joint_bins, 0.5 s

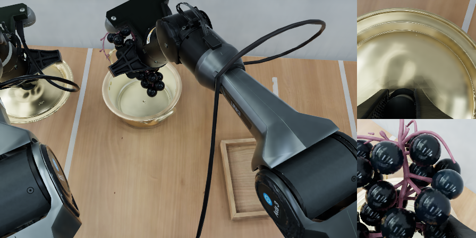R joints 34 113 -92 7 40 -9, 420 152 153, 44 40 -81, 65 -76 -3, 65. L joints 30 100 -81 -4 57 12, 351 360 148, 30 11 -95, 36 -93 1, 22. Camera -1 47 707, 46 4 -89, 8 -100 0

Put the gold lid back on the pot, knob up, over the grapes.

129 139 146 132 103 121 141 128 128 128 128 128 128 29
